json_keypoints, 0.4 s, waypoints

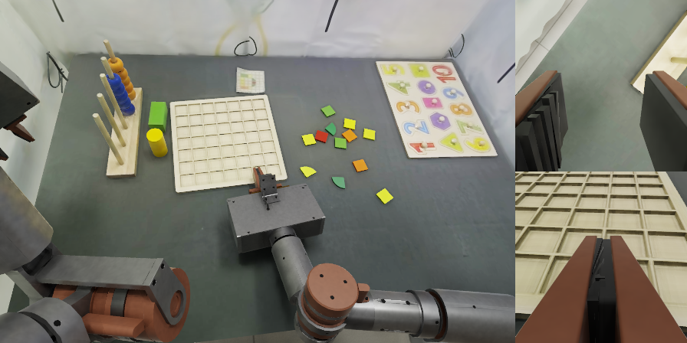R 470 91 28, 92 15 -37, 17 -99 0, 0. L 463 446 179, 28 2 -96, 62 -77 16, 32. Camera 205 163 564, 46 -12 -88, -8 -99 9
{"right": {"points": [360.1, 72.8, 72.8, 468.4, 101.3, 28.4, 471.7, 81.5, 28.5]}, "left": {"points": [429.1, 443.4, 293.7, 478.6, 426.2, 182.7, 446.6, 465.8, 174.3]}}

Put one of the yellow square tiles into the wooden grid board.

{"right": {"points": [359.7, 72.2, 71.8, 467.3, 100.5, 25.9, 470.7, 80.7, 26.0]}, "left": {"points": [479.8, 404.2, 305.7, 532.1, 379.5, 197.5, 513.6, 426.2, 189.8]}}
